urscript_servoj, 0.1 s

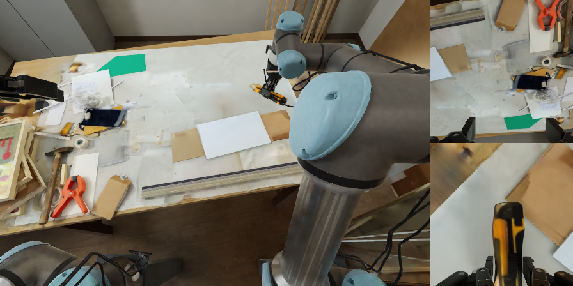R joints 87 -54 84 -119 -90 -57, 693 -212 56, -1 0 -100, -81 58 0, 41. L joints 72 -127 112 -103 -82 -15, 370 363 427, 49 -1 -87, 1 100 -1, 87. Camera 95 -1 755, 46 2 -89, 1 -100 -2
servoj([1.5100, -0.9493, 1.4625, -2.0782, -1.5743, -1.0009]) # right
rq_move(135) # right
servoj([1.2601, -2.2213, 1.9561, -1.7993, -1.4350, -0.2703]) # left
rq_move(2) # left

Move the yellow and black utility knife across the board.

servoj([1.5146, -0.9685, 1.4465, -2.0479, -1.5694, -0.8690]) # right
rq_move(252) # right
rq_move(0) # left
